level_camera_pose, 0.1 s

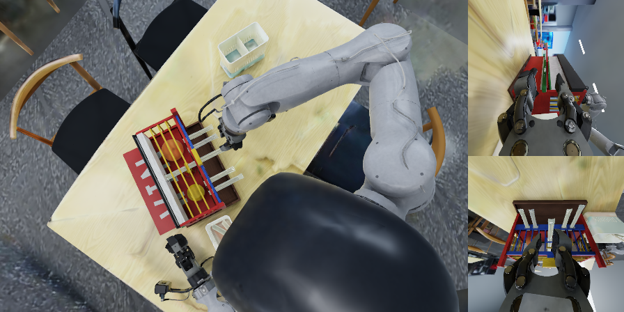R -21 980 208, -19 98 -11, 47 -1 -88, 21. L -177 1081 -65, -59 1 81, 0 -100 1, 33. Camera 1179, 0 99 16, 100 0 0
R495745302481598489547499412021 L456770234441501581500400501033

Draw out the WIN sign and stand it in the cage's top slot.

R496744311481598490546500411021 L456770234442501581500400501033
